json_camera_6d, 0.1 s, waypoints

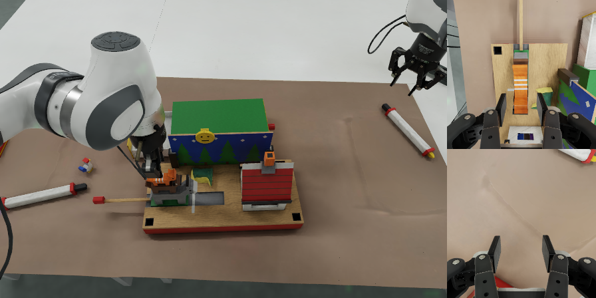R 508 -175 811, 0 58 82, 67 60 -43, 51. L -158 43 698, 0 59 81, -3 -81 59, 44. Camera 827, 0 -57 -82
{"right": {"position": [0.508, -0.175, 0.811], "rotation": [0.738, -0.551, 0.389, 0.674, 0.602, -0.428], "gripper": 0.051}, "left": {"position": [-0.158, 0.043, 0.698], "rotation": [-1.000, 0.024, -0.020, -0.031, -0.808, 0.588], "gripper": 0.044}}

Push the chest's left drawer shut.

{"right": {"position": [0.508, -0.176, 0.812], "rotation": [0.739, -0.551, 0.387, 0.673, 0.603, -0.428], "gripper": 0.051}, "left": {"position": [-0.169, 0.017, 0.674], "rotation": [-0.999, 0.024, -0.027, -0.035, -0.815, 0.578], "gripper": 0.044}}
